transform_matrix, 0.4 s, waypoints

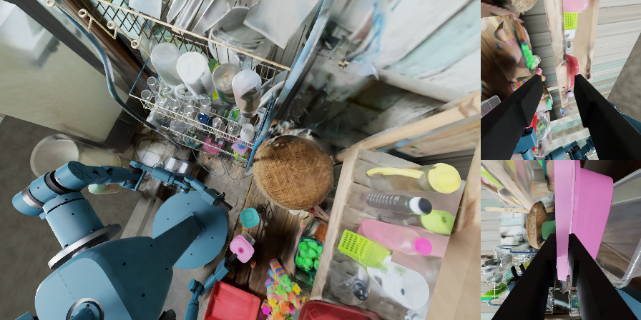R 190 -313 104, 99 14 -1, -1 -1 -100, 11. L 366 -35 338, 32 -93 20, -21 14 97, 36. Camera 495 24 1256, 9 12 -99, 80 -60 0
right matrix: 0.137 -0.007 0.991 0.190 -0.991 -0.010 0.137 -0.313 0.009 -1.000 -0.008 0.104; gripper: 0.011
left matrix: 0.925 -0.210 0.316 0.366 0.349 0.141 -0.927 -0.035 0.150 0.967 0.204 0.338; gripper: 0.036

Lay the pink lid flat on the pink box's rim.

right matrix: 0.146 -0.011 0.989 0.190 -0.989 -0.002 0.146 -0.313 0.000 -1.000 -0.011 0.104; gripper: 0.028
left matrix: 0.926 -0.207 0.317 0.366 0.349 0.143 -0.926 -0.036 0.147 0.968 0.205 0.338
